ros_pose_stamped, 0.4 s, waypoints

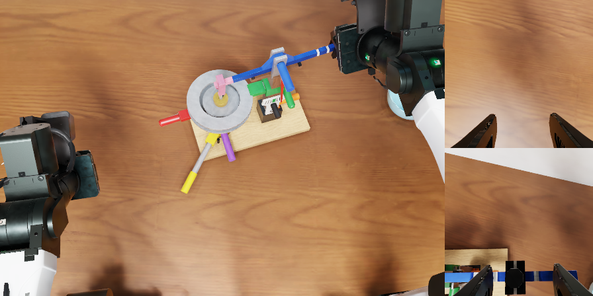R 456 -166 273, 69 20 -70, 29 -96 1, 40. L 252 283 201, 57 8 -82, 14 -99 0, 37. Camera 35 35 898, 33 1 -94, 1 -100 0
right_pose: {position: {x: 0.4560, y: -0.1660, z: 0.2734}, orientation: {x: -0.911, y: -0.137, z: -0.385, w: 0.053}}
right_gripper: {position: 0.0397}
left_pose: {position: {x: 0.2516, y: 0.2832, z: 0.2010}, orientation: {x: -0.952, y: -0.069, z: -0.299, w: 0.020}}
left_gripper: {position: 0.0370}

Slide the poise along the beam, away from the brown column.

right_pose: {position: {x: 0.4545, y: -0.1642, z: 0.2637}, orientation: {x: -0.913, y: -0.139, z: -0.379, w: 0.059}}
right_gripper: {position: 0.0404}
left_pose: {position: {x: 0.2516, y: 0.2830, z: 0.2008}, orientation: {x: -0.952, y: -0.069, z: -0.299, w: 0.020}}
left_gripper: {position: 0.0358}
